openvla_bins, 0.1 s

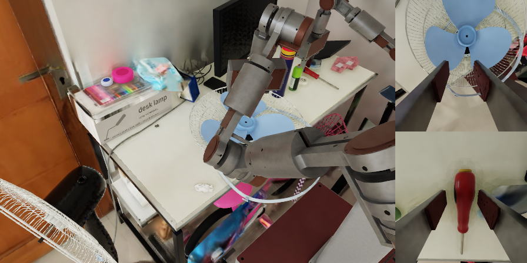R 484 -294 1388, -4 67 74, 73 -49 48, 44. L 157 -89 942, -1 56 83, 100 -4 5, 34. Camera 816, 0 -70 -71

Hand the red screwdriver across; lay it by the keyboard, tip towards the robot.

132 121 114 130 126 129 133 128 128 128 128 128 128 104
